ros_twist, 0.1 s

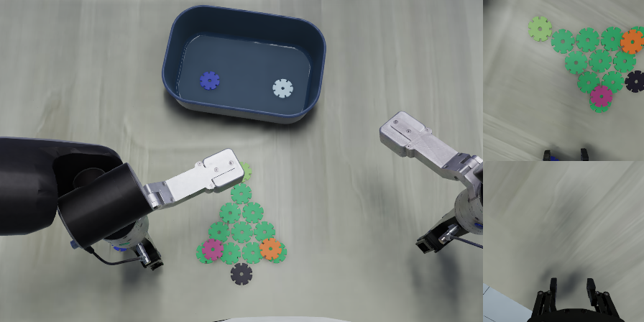R 274 -268 78, 0 0 -100, 64 -77 0, 43. L 268 146 36, 0 0 -100, -87 -49 0, 43. Camera 149 2 858, 28 0 -96, -1 -100 -1

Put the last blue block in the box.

right_twist: {linear: {x: 0.000, y: 0.000, z: 0.000}, angular: {x: 0.00, y: 0.00, z: 0.00}}
right_gripper: {position: 0.043}
left_twist: {linear: {x: 0.009, y: 0.059, z: -0.007}, angular: {x: 0.00, y: 0.00, z: 0.00}}
left_gripper: {position: 0.043}
